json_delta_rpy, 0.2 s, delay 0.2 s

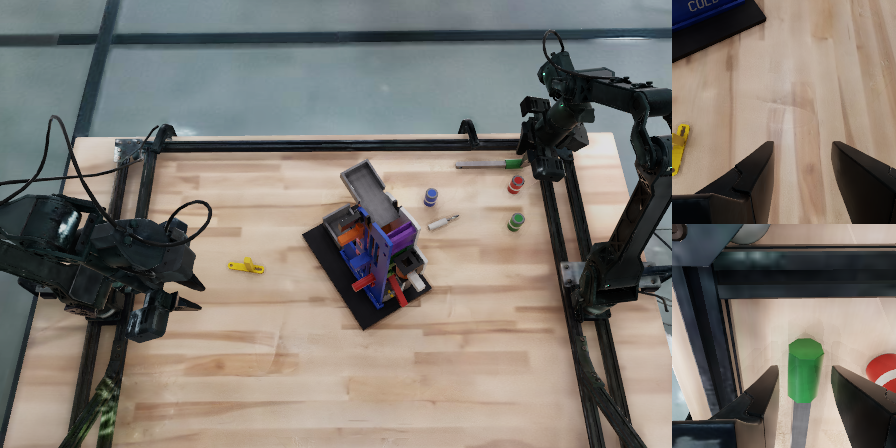R 320 -379 37, 0 23 -97, -100 0 0, 28. L -46 238 223, -13 -57 -81, -99 3 14, 30. Camera -310 11 1041, 43 1 -90, 0 -100 -1

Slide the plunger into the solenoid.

{"right": {"position": {"x": -0.1, "y": 0.8, "z": -5.4}, "rotation": {"roll": 0.2, "pitch": 0.0, "yaw": -0.2}, "grip": 0.35}, "left": {"grip": 0.38}}
